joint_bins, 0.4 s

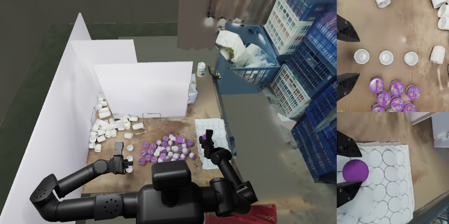R joints 1 -35 12 -107 -61 41 -39, 500 -308 39, 70 -9 -71, -14 -99 -1, 46. L joints -105 92 -126 -146 132 24 65, 285 270 168, 31 0 -95, 6 -100 1, 59. Camera -109 13 1417, 53 -3 -85, -5 -100 0

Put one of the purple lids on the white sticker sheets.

127 130 132 135 134 122 134 101 128 128 128 128 128 128 128 142
